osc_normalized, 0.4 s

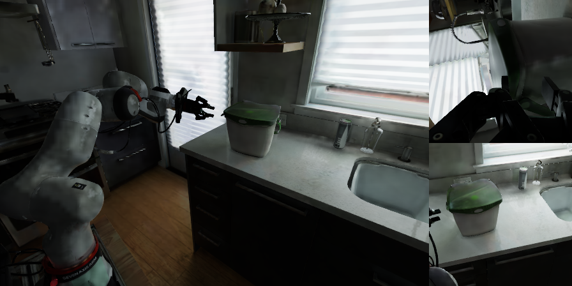R 740 210 210, 47 -87 -16, 10 24 -97, 43. Camera 23 -579 557, 61 66 -45, 73 -69 -2

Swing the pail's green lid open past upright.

[-0.006, 0.006, -0.005, -0.002, 0.002, 0.003, 0.05]
